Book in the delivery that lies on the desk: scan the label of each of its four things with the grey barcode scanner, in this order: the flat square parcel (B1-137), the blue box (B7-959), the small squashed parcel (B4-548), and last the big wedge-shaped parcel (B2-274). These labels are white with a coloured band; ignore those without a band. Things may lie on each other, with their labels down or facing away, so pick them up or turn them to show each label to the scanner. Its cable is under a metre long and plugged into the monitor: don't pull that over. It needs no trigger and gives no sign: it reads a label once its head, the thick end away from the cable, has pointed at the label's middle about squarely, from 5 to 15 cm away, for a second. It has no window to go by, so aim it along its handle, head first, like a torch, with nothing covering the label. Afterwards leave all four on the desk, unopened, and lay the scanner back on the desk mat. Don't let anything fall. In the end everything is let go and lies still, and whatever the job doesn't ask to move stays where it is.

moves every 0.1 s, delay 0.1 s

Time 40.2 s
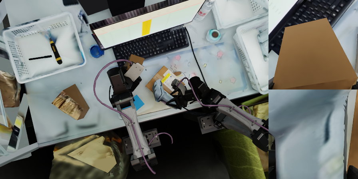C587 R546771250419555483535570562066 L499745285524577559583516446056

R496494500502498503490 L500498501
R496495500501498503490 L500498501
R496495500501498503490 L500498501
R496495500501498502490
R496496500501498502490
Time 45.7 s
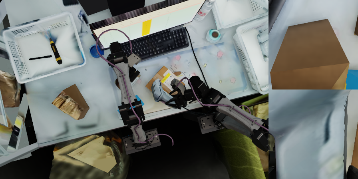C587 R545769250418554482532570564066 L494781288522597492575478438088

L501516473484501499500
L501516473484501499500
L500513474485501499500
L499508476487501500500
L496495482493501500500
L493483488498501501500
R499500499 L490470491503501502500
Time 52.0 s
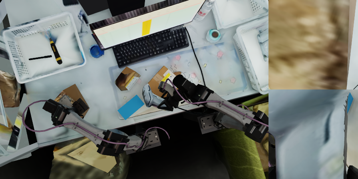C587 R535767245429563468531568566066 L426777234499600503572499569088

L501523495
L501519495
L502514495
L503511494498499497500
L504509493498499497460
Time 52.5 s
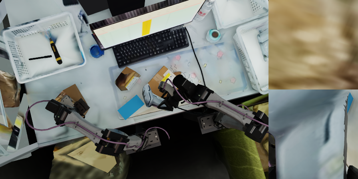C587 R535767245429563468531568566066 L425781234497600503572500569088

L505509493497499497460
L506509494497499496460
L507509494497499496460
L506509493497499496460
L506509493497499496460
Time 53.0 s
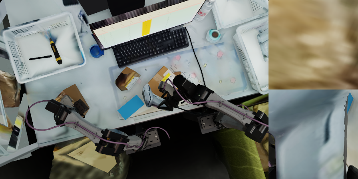C587 R535767245429563468531568566066 L425781234497600503572500569077

L506509493497499496490
L506509493497499496490
L506509493497499496490
L506509493497499496490
L506509493497499496490
L506509493497499496490
L506506493497499496490
L506502494497499496490
L505492495498499496490
L503482495498499497490
L504468496499496497490
L507455498500494497490
L508453505505482497490
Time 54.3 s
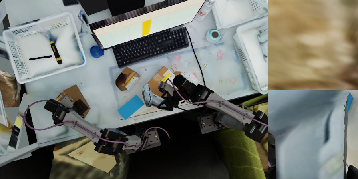C587 R535767245429563468531568566066 L427775233503600500570498571077

L508457513510471498490
L511468518513462496490
L514473521514457494490
R498499500 L514471523514454492490
R496498500500499500490 L513469526515454492490
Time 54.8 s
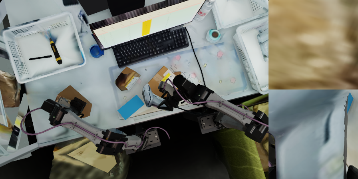C587 R535767245429563468531568566066 L432771237511599510530487594077

R490497499501496499490 L512466527515454492490
R484496497501494498490 L512464528515454491490
R479496493501491497490 L513461528515454490490
R478497491501490496490 L514459527514455488490
R479499490501489495490 L515457527514456487490
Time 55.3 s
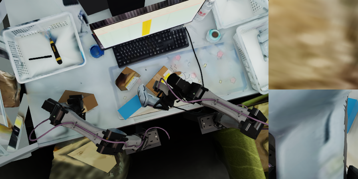C587 R527764245432564464527568568066 L436768244518595525478479595077

R480501489501489494490 L516458526513456485490
R481503488501489494490 L517458526513457483490
R482505487500488494490 L518458525512458480490
R483506486500488494490 L519458524512459478490
R484507485500488494490 L520458523511460476490
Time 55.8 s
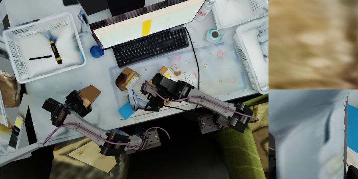C587 R515763242440567456521566572066 L439762252521589541429485569077

R487508483500489494490 L520458521511463476490
R489508483500489494490 L521458519510467476490
R495508486500491495490 L518461516510475481490
R499507489500493495490 L517464513509481485490
R505506492500496496490 L515468510509488491490
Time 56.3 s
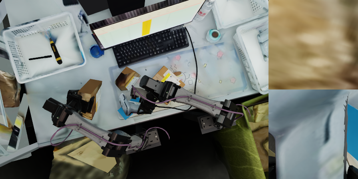C587 R508764238448569450516565574066 L442757257524582552407505536077

R506505495500497497490 L513470508508493495490
R506505496500498497490 L513471506508497498490
R505505496500498498490 L513472505508498499490
R505505497 L512472505508499500490
R505505497 L512472505508499500490
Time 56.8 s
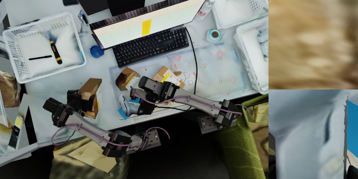C587 R508764237449570450515565574066 L443757258524581553405508531077

R505505497 L513472505509500500490
R505505497 L513472505509500500490
R505505497 L513472505508500500490
R505505497 L513473505508500500490
R504504497 L513472505508500500490
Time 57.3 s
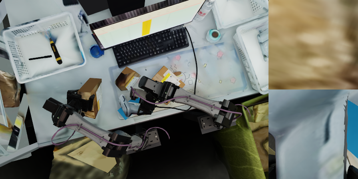C587 R508765237449570450515565575066 L442757258524581553405508531077

R504504497 L513472505508500500490
R503504498 L513472505508500500490
R502504498 L513473504508500500490
R502503499 L513472504508500500490
R502503499 L512475504508500499490
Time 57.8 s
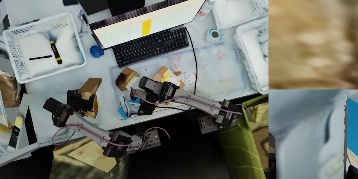C587 R509765237450570449514564575066 L443755258523581554405506531077

R502503499 L511479504507500498490
R502503499 L510481504506500498490
R502503499 L509482503506500499490
R502503499 L509482503506499499490
R502503499 L509482503506499499490
R502503499 L509482504506500499490
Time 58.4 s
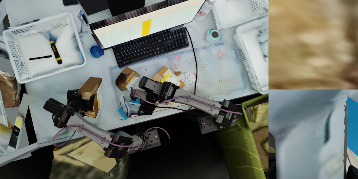C587 R509765237450570449515564575066 L444754258523580555405507531077

R502503499 L509482504506500499490
R502503499 L509482504506500499490
R501502499 L509482504506500499490
L509482504506500499490
L509482504506500499490
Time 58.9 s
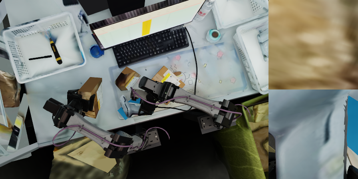C587 R509765237451570449515565575066 L444753258524580556405506531077

L508484503505500499490
L506488502504500499490
L503493501
L500497501
hold
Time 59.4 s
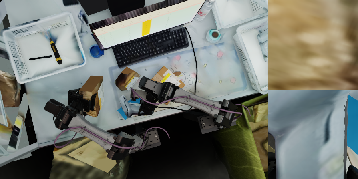C587 R509765237451570449515565575066 L446750259524577558405506531077

L499498501
L499499501
R500502504 L499498501
R500503509 L499499501
R501505513 L499498501
R500505515 L499498501
R499501514 L499498501
R498496511 L499499501
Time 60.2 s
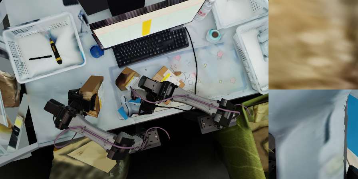C587 R510769238453572449517564575066 L446750259524577558405506531077

R497493507 L499498501
R497492506 L499498501
R497492506
R497492506 L499499501
R497492506
R497492506
R497492506
R497492506
R497492506
R497493505
